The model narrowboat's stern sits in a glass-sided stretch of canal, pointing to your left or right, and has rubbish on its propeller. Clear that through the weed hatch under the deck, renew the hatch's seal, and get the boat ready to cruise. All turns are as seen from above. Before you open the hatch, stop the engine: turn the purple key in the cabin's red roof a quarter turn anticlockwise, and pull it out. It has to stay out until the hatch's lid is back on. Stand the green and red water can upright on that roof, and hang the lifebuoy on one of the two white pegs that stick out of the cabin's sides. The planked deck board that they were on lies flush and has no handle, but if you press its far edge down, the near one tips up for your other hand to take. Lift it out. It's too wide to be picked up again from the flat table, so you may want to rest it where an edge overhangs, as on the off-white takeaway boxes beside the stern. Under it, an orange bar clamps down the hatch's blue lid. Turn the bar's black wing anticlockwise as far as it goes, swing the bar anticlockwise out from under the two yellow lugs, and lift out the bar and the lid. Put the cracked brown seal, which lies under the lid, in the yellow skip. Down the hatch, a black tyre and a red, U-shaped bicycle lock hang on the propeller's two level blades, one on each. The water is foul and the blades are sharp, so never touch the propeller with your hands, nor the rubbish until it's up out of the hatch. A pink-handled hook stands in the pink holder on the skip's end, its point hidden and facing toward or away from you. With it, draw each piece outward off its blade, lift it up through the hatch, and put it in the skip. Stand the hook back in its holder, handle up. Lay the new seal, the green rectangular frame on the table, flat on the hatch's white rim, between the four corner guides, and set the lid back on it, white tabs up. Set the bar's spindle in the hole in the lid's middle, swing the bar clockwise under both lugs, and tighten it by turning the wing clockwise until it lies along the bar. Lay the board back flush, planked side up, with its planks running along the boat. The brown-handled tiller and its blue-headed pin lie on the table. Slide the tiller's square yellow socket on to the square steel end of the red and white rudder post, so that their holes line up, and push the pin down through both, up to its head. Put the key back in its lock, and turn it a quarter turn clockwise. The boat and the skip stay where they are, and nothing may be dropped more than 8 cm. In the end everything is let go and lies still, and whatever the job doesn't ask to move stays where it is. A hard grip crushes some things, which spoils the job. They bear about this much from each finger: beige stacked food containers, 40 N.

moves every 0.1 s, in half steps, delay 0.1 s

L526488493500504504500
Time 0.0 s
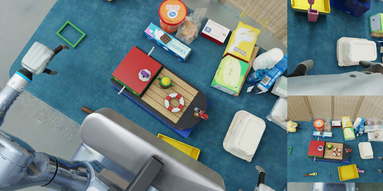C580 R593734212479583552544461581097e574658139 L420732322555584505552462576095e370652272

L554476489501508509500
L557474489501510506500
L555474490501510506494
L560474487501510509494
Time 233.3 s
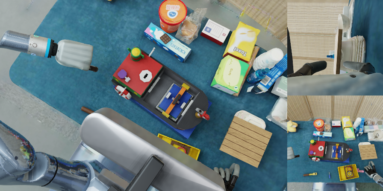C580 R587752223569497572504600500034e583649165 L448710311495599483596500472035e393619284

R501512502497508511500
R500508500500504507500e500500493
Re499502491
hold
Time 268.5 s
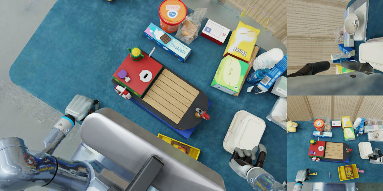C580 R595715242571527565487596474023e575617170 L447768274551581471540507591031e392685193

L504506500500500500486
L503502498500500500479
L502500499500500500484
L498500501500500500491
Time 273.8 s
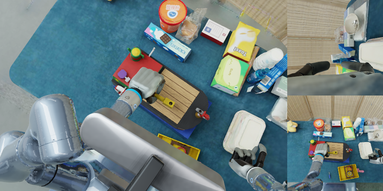C580 R595715242571527565487596474024e575617170 L512714285546580460553511584013e467605250

L551512511505506497491
L549514508505504497491
L535514504503502501491
L516508504
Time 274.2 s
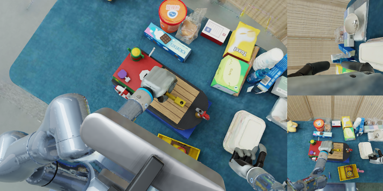C580 R595715242571527565487596474024e575617170 L522716286546580462556507583013e471609250

L515504498
L517504497
L519502493
L515504493
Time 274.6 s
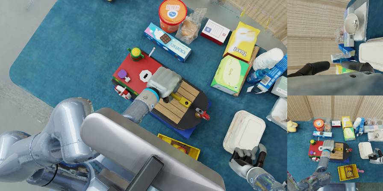C580 R595715242571527565487596474024e575617170 L525716286546580462556507583013e472611249

L513504494e504506502
L511504496e504504502
L511502498500500500492
L511502498
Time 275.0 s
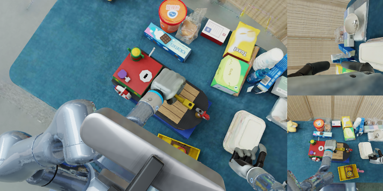C580 R595715242571527565487596474024e575617170 L528717285546580461556508583013e473611248

L508502498
hold
hold
hold
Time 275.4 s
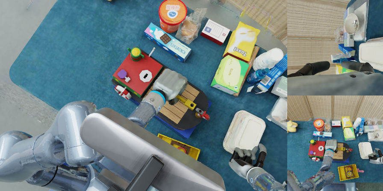C580 R595715242571527565487596474024e575617170 L529717284546580461556508582013e474612247

hold
L504500495504502502492
L509498492505502504492
L511498491
L510500494
L509502495
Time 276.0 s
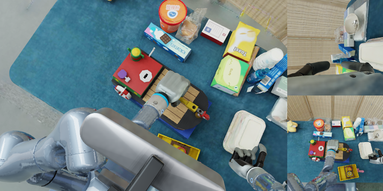C580 R595715242571527565487596474024e575617170 L531717283544582463557507582013e474612244

L510500494
L513500490
L514500489
L513500490
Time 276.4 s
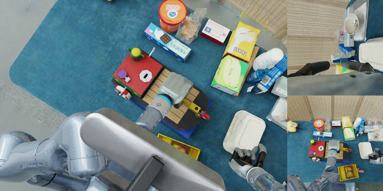C580 R595715242571527565487596474024e575617170 L534717281544582463557507582013e475613243

L511500491
L511500491
L513500490
L509500492
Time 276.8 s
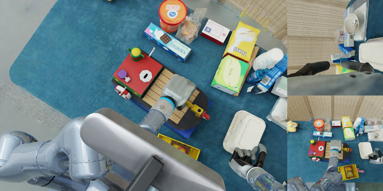C580 R595715242571527565487596474024e575617170 L536717280544582463557507582013e476613241

L504500495
hold
hold
hold
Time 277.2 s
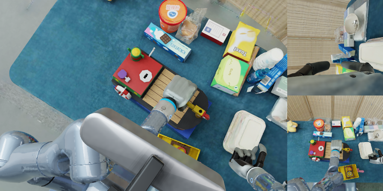C580 R594715242570529565485595474024e575617169 L536717279544582463557507582013e476613240

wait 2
R475500501500502516500 L502500499500500500514
R450500502501506529500 L500498500500500500509
R440502501504512537500 L500496500500500500521
R440502501502512538500 L498494501500500500518
R440502501502512538500 L478478518500500500510
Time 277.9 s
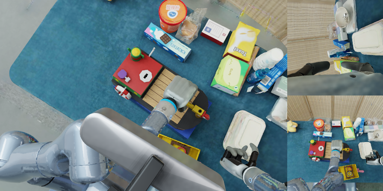C580 R584715243566543562463590477024e576619167 L537716279544582462557507582026e474612242

R439502504502510538500 L460460534501502502505
R444504501502510534505 L452462552505510504505
R449504500502510531505 L450476556507518508500
R457504502501508525500 L454486551505518509500
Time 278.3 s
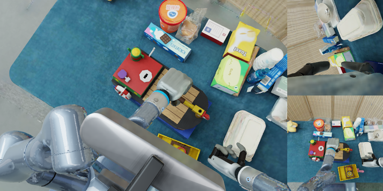C580 R572715243558557558441579482025e578624166 L528710286538584461564507577028e467606249

R453506503499508526500 L455488550506520510500
R443510502501510529500 L449492554509526511500
R455508499501508525500e509532488 L458494546507518508500e449492566
R452512501501510525500e509536488 L458496546506518510505
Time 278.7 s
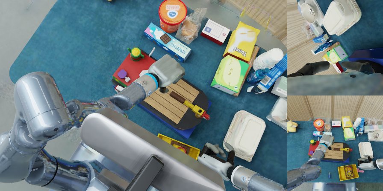C580 R563717243550567555427567486025e580629164 L519708295526588460574508566028e457602262

R439516504500512528500 L452494548506526510505
R448514503502510522500 L459496544505518509500e429500561
R451518504502510520505 L459498536505516509500
R441524503502512522505 L455496534504518507500
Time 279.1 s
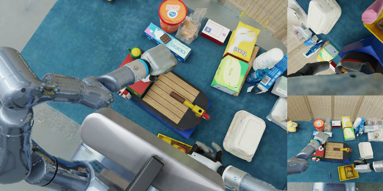C580 R552720244543574552416554493026e581636163 L512706302513591460584511553029e442603274

R434526500500512523500 L450496542507520508500
R439530499498514520500 L451498534504518502505e384536560
R439536499497514518500 L446502530502518503505
R437538500499512517500 L441504531502516503500
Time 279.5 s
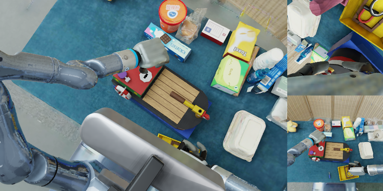C580 R539726244536580548409541500027e582643162 L503706309502594465592512538031e424607284

R461524500499508510500 L460502519501508502500
R460526499497510511500 L457504514501510502500
R449534500498512513500e498552497 L447504516505520501500
R436540499498512515500e495564499 L434508519503518501500
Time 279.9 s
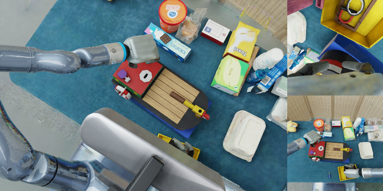C580 R529732244532584544406533507027e582651162 L494705312497595469596512526031e409614287

R459524501499508510500 L455508511498510501500
R458524500499510510505 L454508505499510498505
R447534501498512513505 L441508503505520497505
R435540497498512515500 L427512502502518496505
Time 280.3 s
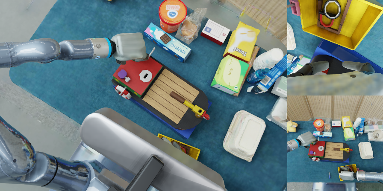C580 R520738244528587541404525513029e581661162 L484706314494596473599510513032e395620285

R460526499498508508500 L452510498499510498500
R458524500498510508500 L452510494499512498505
R448532503498512513500 L440510494504520495500
R433538498496512516500 L426514493501520495500
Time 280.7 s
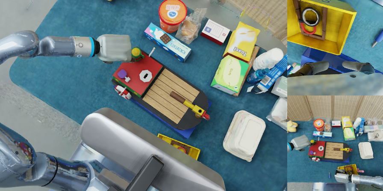C580 R510744244524589538404518520029e578671163 L473707314493597477600508501034e385625281

R460526499497510511500 L453510491498512497500e482498483
R458526500499510510505e469550488 L453508491500512496500e492490486
R452534501498512513505 L443506490500516493500
R443534499498510513500 L434512491500516496500
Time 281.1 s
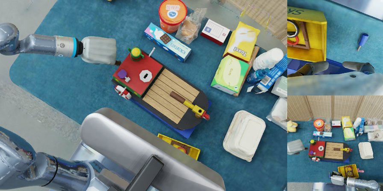C580 R500751244519592535404510527030e572682161 L462708313494598480599504489034e380627278

R459524501499508510500 L452510489500514496500
R466520502498508508500 L464508491500512496505e503494501
R469518500497508507500 L470506492501510497505e510488505
R474516499499506505500 L475502494499506498500
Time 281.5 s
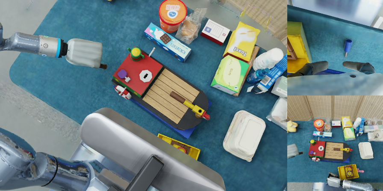C580 R492755244516593533406504533031e565691159 L454710312495598482598502479035e378628276

R479514501500504504500 L479504496499506498500
R483510499 L479506496
R485508498500502504500 L482506494500504500500e510490505
R487508498 L484506496e514486508
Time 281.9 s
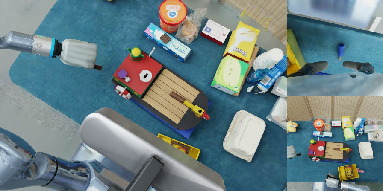C580 R489758244514594532406502535031e561695157 L450710312495599484597501475035e379628277

R488506500499504503500 L487502498499502498500
R487506501 L487502498
R491508501499502503500 L489504497499502498500
R496504500 L490504499
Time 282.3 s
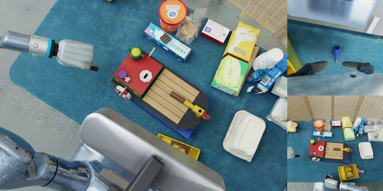C580 R487759244513594532407500536031e558697156 L448710312496599484596500473035e380627278

L493504497e508494505
L496504498e507492503
hold
hold
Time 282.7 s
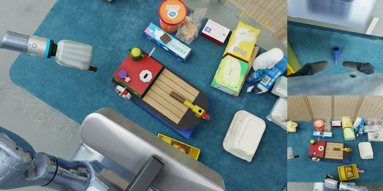C580 R486759244512594532407500537031e557697156 L448711311496599484596500473035e381626278

hold
R500516500
R500528500
R500528500
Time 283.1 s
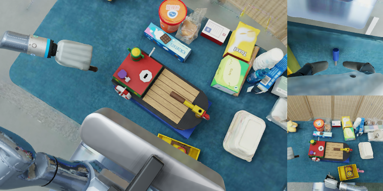C580 R487762244513594532407500537031e555699155 L448711311496599483596500473035e381626278

R498522501
R498518501
R500516500
R500514500
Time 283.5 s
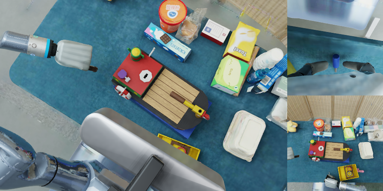C580 R486766244512594532407500537031e552701154 L447711311496599483596500473035e381626278

R500514500
R500512500
R500508500500500500483
R501508502500500500483
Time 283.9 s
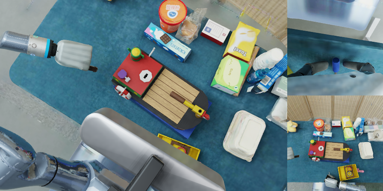C580 R486768244512594532407500537028e550702154 L447711311496599483596500473035e381626278

R499504503500500500476
R500502500500500500483
R500500500500500500490
R500500500500500500490
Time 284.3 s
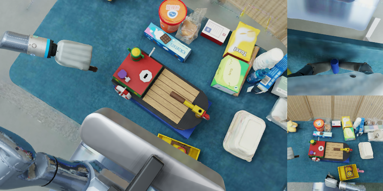C580 R486769245512594532407500537014e551701154 L447711311496599483596500473035e381626278

R500500500500500500490
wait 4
R504470502497502502490
R507440503494504506490
R518430506488506514490
R530434508479510524490
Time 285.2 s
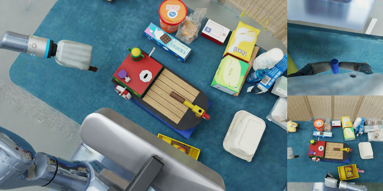C580 R487759245506596526408495540014e557697157 L447711311496599483596500473035e381626278

R537438515479512524490
R536444513479512524490
R533448513479512527490
R532448514479510527490
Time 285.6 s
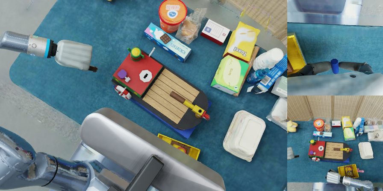C580 R494747248488599510415484550014e568688161 L447711311496599483596500473035e381626278

R529448513479510527490
R529448513479512527490
R531448512479512527490
R531448512479512527490
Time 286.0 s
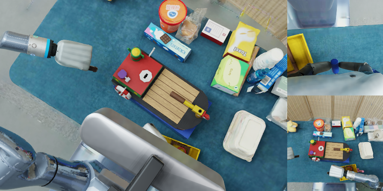C580 R499736250467594495424477561014e574680163 L447711311496599483596500473035e381626278

R531450512479512527490e511478496
R529452513477512528490e508484493
R532454514481510523490
R532452514480512526490
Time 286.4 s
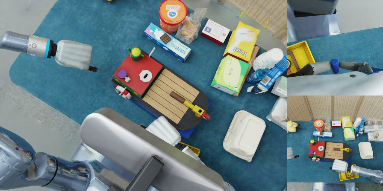C580 R505726253447583484436473572014e577675163 L447711311496599483596500473035e381626278

R531448512479512527490
R531450512479512527490
R532448514479512527490e505484497
R534448514479514527490e503488493
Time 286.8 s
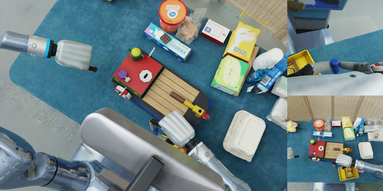C580 R510715255428565476449474582014e579668164 L447711311496599483596500473035e381626278

R544452518480514521490
R544452518478516525490
R552450525478518522490e507474500
R559450525477518521490e507474500
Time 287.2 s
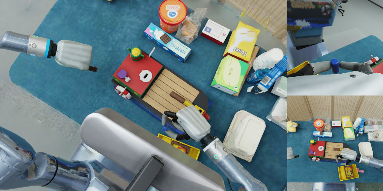C580 R519704259414545476465480591014e581663164 L447711311496599483596500473035e381626278

R566464528483518510490
R564474529485518507490
R561476528485516507490
R561484528488516503490
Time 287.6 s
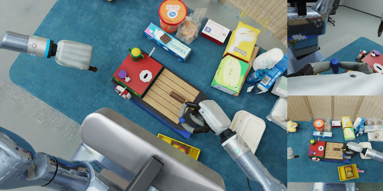C580 R532698265408536483478490597014e582658164 L447711311496599483596500473035e381626278

R555490525488514500490e501492506
R547494521490512499490e500502504
R538496517495508496490
R527494514496508500490
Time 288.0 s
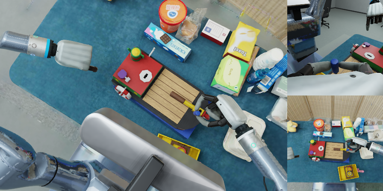C580 R542696269407534489487496599014e582655166 L447711311496599483596500473035e381626278

R520504509497506499490
R516514507
R510514505497502499490e498520504
R507512503
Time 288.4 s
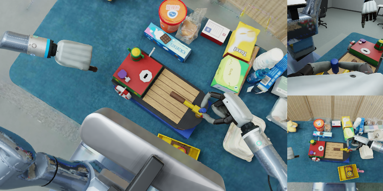C580 R546698271406534492491499600014e582655167 L447711311496599483596500473035e381626278

R508512505499502498490
R509512504
R509512504498502501490
R505508501
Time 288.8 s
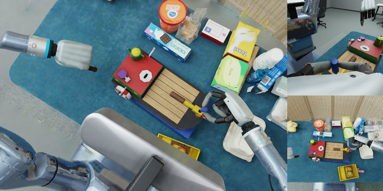C580 R548700272406534493492499600014e582657167 L447711311496599483596500473035e381626278

R498504501
hold
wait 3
R497508499493500497490
R497512499489500493490
